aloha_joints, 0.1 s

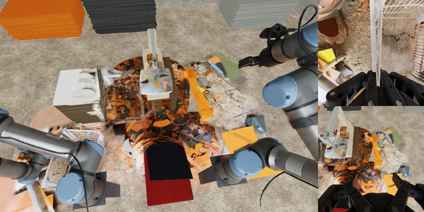R joints -73 -54 -111 -76 82 15, 375 -450 427, 50 -1 -87, -3 -100 0, 88. L joints -20 -144 -125 0 90 79, 274 759 -247, 0 0 -100, -16 -99 0, 6. Camera -74 17 934, 50 -6 -86, -13 -99 0
[-0.348, -2.521, -2.188, -0.004, 1.564, 1.374, 0.07, -1.277, -0.937, -1.944, -1.328, 1.423, 0.269, 1.00]

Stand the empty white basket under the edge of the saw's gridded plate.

[-0.348, -2.473, -2.205, -0.032, 1.564, 1.375, 0.00, -1.277, -0.937, -1.944, -1.328, 1.423, 0.269, 1.00]
